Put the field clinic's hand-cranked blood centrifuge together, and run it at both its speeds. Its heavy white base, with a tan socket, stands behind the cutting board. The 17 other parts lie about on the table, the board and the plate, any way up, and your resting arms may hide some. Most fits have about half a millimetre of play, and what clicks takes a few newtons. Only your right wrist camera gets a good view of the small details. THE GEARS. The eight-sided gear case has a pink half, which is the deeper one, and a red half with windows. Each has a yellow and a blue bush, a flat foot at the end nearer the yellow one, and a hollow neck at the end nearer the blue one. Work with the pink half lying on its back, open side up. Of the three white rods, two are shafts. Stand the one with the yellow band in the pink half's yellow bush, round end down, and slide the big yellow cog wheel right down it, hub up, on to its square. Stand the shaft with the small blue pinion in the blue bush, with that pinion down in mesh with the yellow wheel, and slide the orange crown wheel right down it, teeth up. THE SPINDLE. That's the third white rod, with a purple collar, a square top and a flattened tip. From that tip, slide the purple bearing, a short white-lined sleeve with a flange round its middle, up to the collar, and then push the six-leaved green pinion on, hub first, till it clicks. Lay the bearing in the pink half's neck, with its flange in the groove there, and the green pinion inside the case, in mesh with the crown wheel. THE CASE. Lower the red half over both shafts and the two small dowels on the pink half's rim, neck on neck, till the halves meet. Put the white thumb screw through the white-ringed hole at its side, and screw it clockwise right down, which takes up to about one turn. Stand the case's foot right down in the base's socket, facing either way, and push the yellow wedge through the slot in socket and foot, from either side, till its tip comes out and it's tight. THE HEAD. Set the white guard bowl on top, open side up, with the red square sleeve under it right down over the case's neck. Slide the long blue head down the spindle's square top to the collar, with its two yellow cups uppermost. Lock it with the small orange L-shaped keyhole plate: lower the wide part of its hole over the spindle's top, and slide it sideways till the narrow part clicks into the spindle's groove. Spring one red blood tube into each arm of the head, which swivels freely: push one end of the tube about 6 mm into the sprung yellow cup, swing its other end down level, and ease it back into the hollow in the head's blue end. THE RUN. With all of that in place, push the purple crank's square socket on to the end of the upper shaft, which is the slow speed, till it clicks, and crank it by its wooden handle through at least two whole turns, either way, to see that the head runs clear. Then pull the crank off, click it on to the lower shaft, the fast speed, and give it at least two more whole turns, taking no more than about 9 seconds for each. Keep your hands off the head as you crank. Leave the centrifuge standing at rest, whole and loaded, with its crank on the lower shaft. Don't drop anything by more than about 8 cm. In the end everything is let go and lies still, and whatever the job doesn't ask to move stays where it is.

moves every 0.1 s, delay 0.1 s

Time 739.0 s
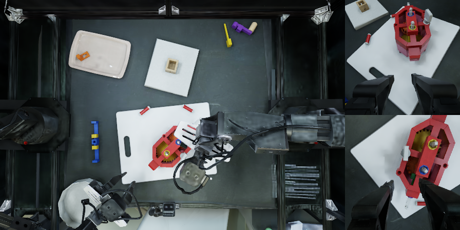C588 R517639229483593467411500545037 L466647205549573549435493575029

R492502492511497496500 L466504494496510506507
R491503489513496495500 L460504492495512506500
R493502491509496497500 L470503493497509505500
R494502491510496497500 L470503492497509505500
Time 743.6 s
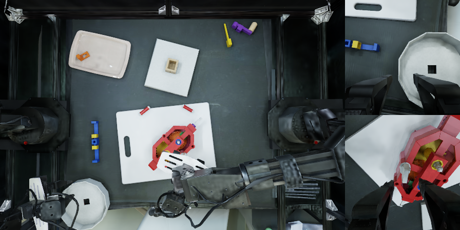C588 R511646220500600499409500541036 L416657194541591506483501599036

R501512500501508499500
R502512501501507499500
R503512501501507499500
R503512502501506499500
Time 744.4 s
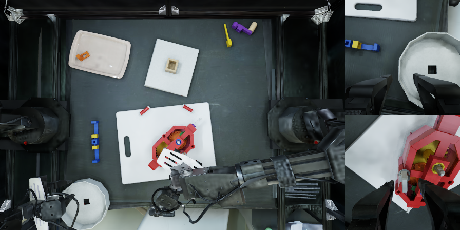C588 R510650219499600500415499553029 L416657194540591506483501598036

R504504502501500498478
R504504502501500498493
R503504503501501499493
R503504502500500499493
R503504502501522499493
R503505503501544498493
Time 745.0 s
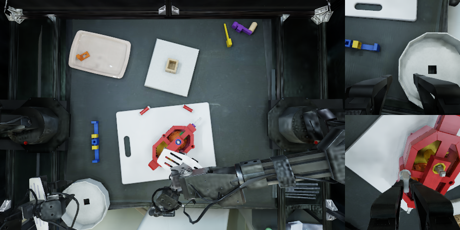C588 R511650219499600500420499559008 L416657194540591506483501598036

R503505503501556498493
R503505502500558499493
R502505502500559499493
R503505502500559499493
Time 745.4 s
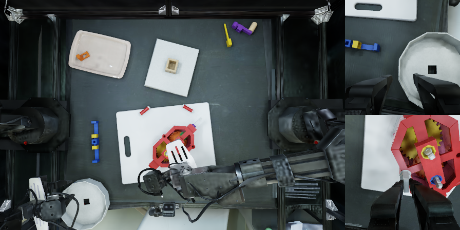C588 R510650219499600500472499596008 L416657194540591506483501598036

R503505503501558498493
R503505503501558498493
R503505502501558499493
R503505504501559499493
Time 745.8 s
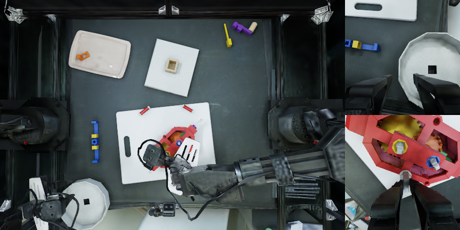C588 R510650219500600501545500589008 L416657194540591506483501598036

R503505503501559499493
R503505503501559499493
R503505503501558499493
R503504504501558500493
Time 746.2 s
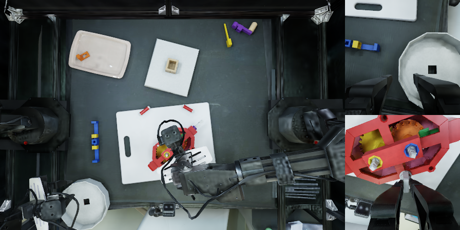C588 R510651220501600501594499533008 L416657194540591506483501598036

R503505504501558500493
R503505504501558500493
R503505503501558499493
R503505503501558499493
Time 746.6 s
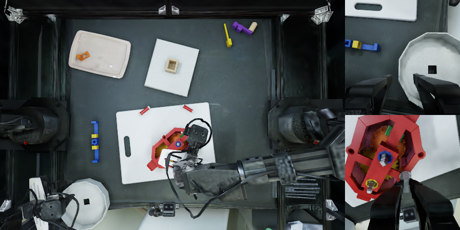C588 R510651220501600500591499459008 L416657194540591506483501598036

R503505504501558499493
R503505504502558499493
R503504504502537499493
R504504505501515499493
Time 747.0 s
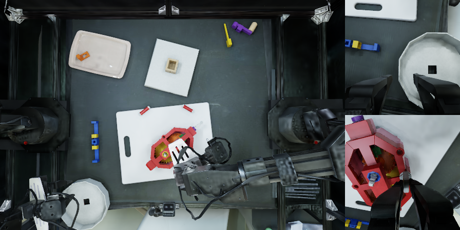C588 R510651219501600499537499407008 L416657194540591506483501598036

R504504505501503499493
R504504505
R503504505
R504504505
R504504505
R504504505
R504504505
R504504505
R504504505
R504504505
R504504505
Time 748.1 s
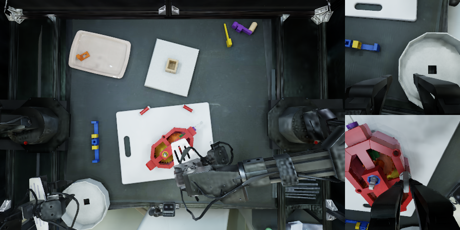C588 R511651219500600499535499406008 L416657194540591506483501598036

R503504504
R502503504
R502503504
R502503503
R501502504
R501503504
R501502503
R502503503
R502503503
R502503503
R501502503
R501502504
R501502503501500499514
R502503503
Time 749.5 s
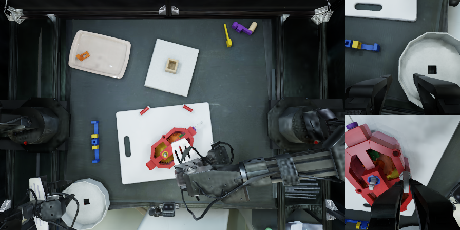C588 R511652219500600499535499406010 L416657194540591506483501598036

R501502502501500499524
R500500501500500500515
R499497500500500500509
R499494499
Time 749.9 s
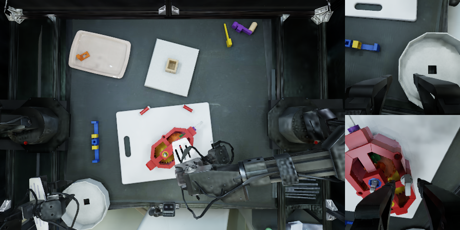C588 R511652220501600500535500406033 L416657194540591506483501598036

R500485501500501500500
R498474501500502500500
R496476500499479501500
R495481499498455502500
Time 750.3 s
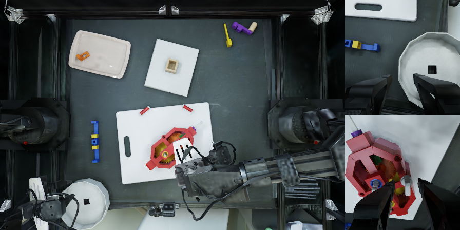C588 R513649220504600501541500409034 L416657194540591506483501598036

R495488500497442503500
R495489501497441503500
R495490501498441502500
R495490500498440502500
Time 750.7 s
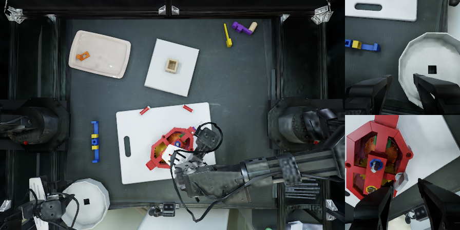C588 R513648220504600501593497463034 L416657194540591506483501598036

R494490500498440502500
R494491500498440502500
R494493500498440502500
R494494501498440502500
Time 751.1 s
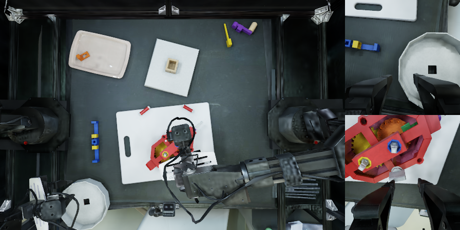C588 R512647220503600502591497540034 L416657194540591506483501598036

R494495501498440502500
R494495500498440502500
R493495501498440502500
R493495500498440502500
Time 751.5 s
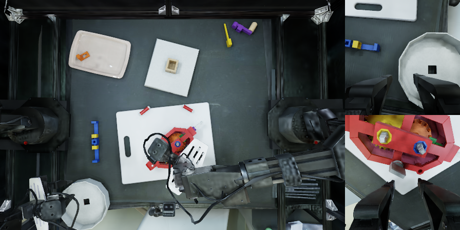C588 R513647220502600501545498589034 L416657194540591506483501598036

R494496500498440501500
R494495499498440502500
R494494498498462502500
R494495497499485502500
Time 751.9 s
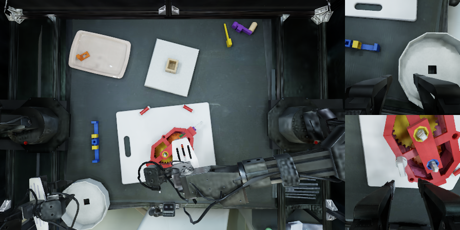C588 R513647220502600501473500596034 L416657194540591506483501598036

R494495497499497502500
R494495497
R494495497
R494495496
R494495496
R494494497
R494494497
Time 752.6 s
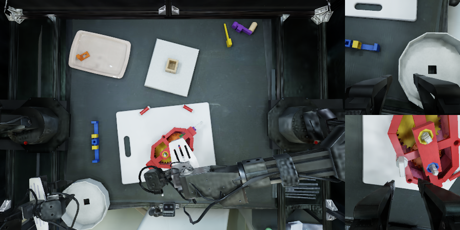C588 R512647220502600501467500594034 L416657194540591506483501598036

R496496498
R496497498
R496497498
R497497497
R497497497
R497497498
R497497498
R497497498
R497497498
R498497498
R498497498
R497499498
R497501497
R496505496499498501500
R495508495499497501500
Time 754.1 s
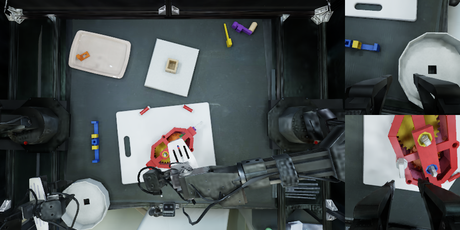C588 R512647220501600501466500594034 L416657194540591506483501598036

R496510495500496501500
R497509495500497501500
R498508495500497501500
R499509494499497500500
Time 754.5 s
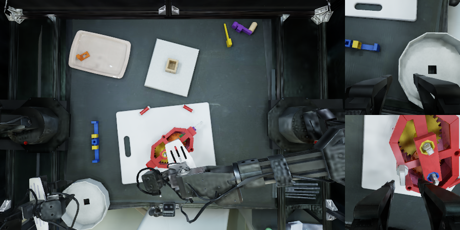C588 R510650219500600500463499593034 L416657194540591506483501598036

R500510495500497499500
R501508496
R501504497
R500502497
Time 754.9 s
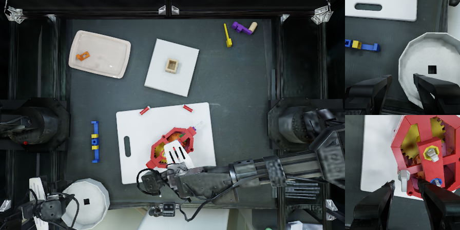C588 R510652219501600501462500592034 L416657194540591506483501598036

R500501497499499500466
R500500497499499501466
R500500497500499501480
R500500499500499500493
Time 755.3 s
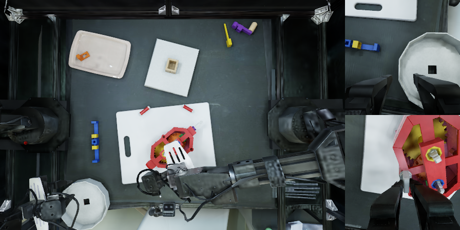C588 R510653218501600500461500592008 L416657194540591506483501598036

R501500498500499500493
R500500499500500501493
R500500499500520501493
R501500499500541500493
R501500499500552500493
R501500499500555500493
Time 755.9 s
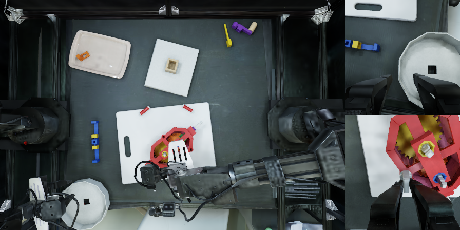C588 R509653218500600501501499600008 L416657194540591506483501598036

R501501499500555500493
R501501500501555500493
R501501501501555500493
R501501501501555501493
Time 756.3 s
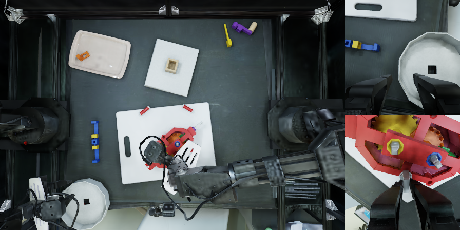C588 R509653218501600501559499580008 L416657194540591506483501598036

R501501501500555501493
R501501501500555501493
R502501502500535500493
R502500502500515500493
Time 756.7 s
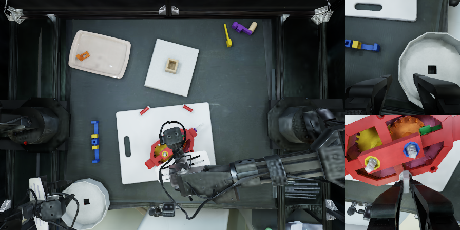C588 R509653218500600500598500522008 L416657194540591506483501598036

R503500503501504499493
R503500503
R503500502
R503500502
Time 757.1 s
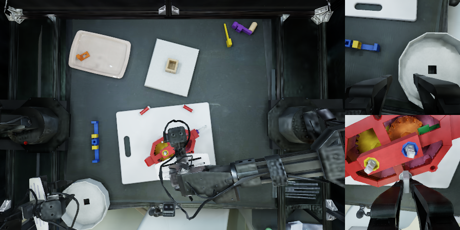C588 R509653218500600500598500519008 L416657194540591506483501598036

R503500502
R503500502
R503500502
R503500502
R503501502
R502501502
R501500502
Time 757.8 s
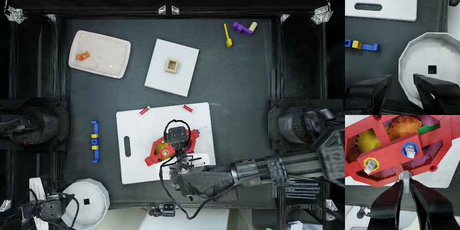C588 R509653218500600500598500518008 L416657194540591506483501598036

R501500502
R501500502
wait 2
R500500501500500500514
hold
R500500500500500500520
R498500499499500501511
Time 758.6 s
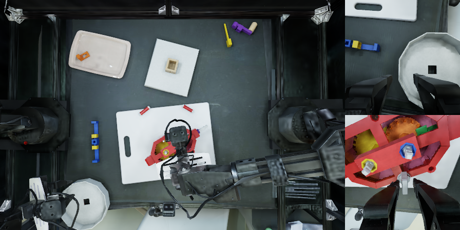C588 R510654218502600501598498518022 L416657194540591506483501598036

R498493499499500501506
R497485498
R496476498499504501500
R493467498498508503500
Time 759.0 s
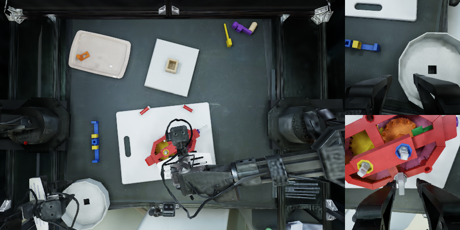C588 R511653219504600502598496517030 L416657194540591506483501598036

R490468498498514504506
R488474500497518505506
R488479502497521505506
R487480503497521505500
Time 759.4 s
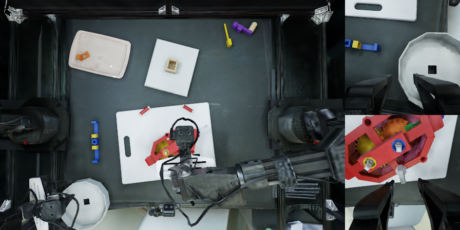C588 R510646219503600501600497496036 L416657194540591506483501598036

R486482503497521504506
R485483503497521504500
R485486504497521504506
R485489504497521504500
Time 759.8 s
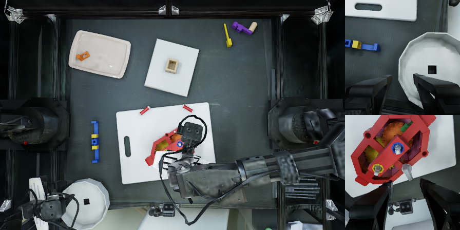C588 R508643221502600499596498473041 L416657194540591506483501598036

R484491505497521505505
R484493505497521504500
R484496505497522504500
R484499504497522504500
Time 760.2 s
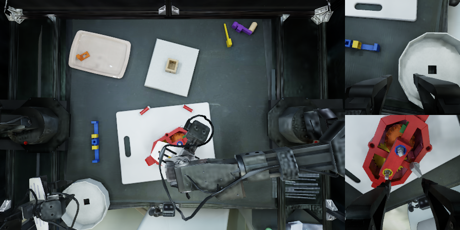C588 R505641224499600497584500446046 L416657194540591506483501598036

R485503503497521503500
R486505503497520503500
R489503501498513502500
R491505501498511502500
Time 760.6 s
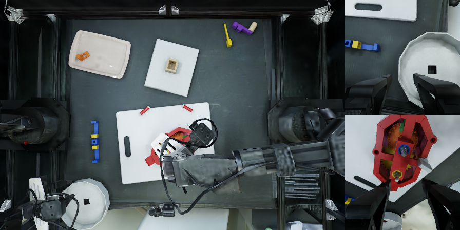C588 R502642225496600496570500429046 L416657194540591506483501598036

R492506500498512502500
R492507501498514502500
R494509501498514501500
R495511501498513501500
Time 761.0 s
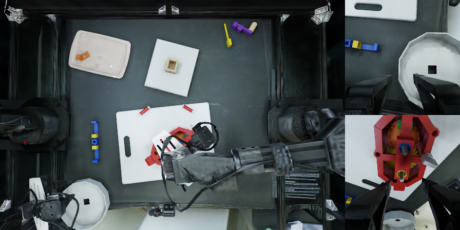C588 R500644225493600495557500417046 L416657194540591506483501598036

R496508501499508501500
R497505500499504500500
R497503500
R497502500
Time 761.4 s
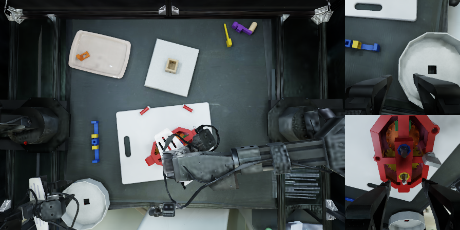C588 R500645226492600496551500414046 L416657194540591506483501598036

R497501499
R497501499
R497501499
R496500499
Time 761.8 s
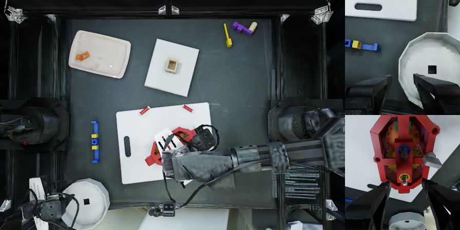C588 R500646226493600495550500414046 L416657194540591506483501598036

R497500499
R496499499
R497499499
R497499499
R497499499
R497499499
R497499499
R496503499
R497508499
R497513499
R498515499
